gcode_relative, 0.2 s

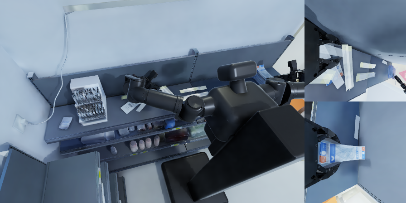R 333 -705 85, 69 4 -72, 5 -100 -1, 76. L 486 242 22, 18 -68 -71, -97 -26 0, 48. Camera -367 512 1027, 59 -14 -80, -23 -97 0

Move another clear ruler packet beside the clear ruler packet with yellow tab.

T1 G91 G1 X0.0 Y0.0 Z0.0 A0.0 B0.0 C0.0 S62.1
T2 G91 G1 X0.1 Y0.3 Z-2.2 A0.0 B0.0 C0.0 S47.3
